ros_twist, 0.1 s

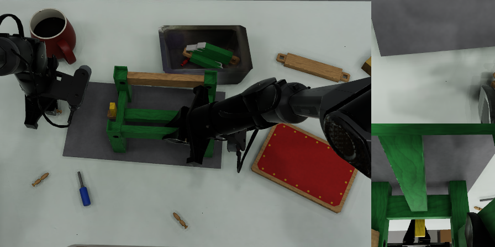R 336 57 88, 5 68 -73, -100 7 -1, 14. L 417 306 16, 0 0 -100, -99 17 0, 6. Camera -23 23 955, 40 1 -92, 2 -100 0

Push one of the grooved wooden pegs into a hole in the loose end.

right_twist: {linear: {x: 0.000, y: 0.000, z: 0.000}, angular: {x: 0.00, y: 0.00, z: 0.00}}
right_gripper: {position: 0.000}
left_twist: {linear: {x: -0.001, y: -0.001, z: -0.025}, angular: {x: 0.00, y: 0.00, z: 0.00}}
left_gripper: {position: 0.000}
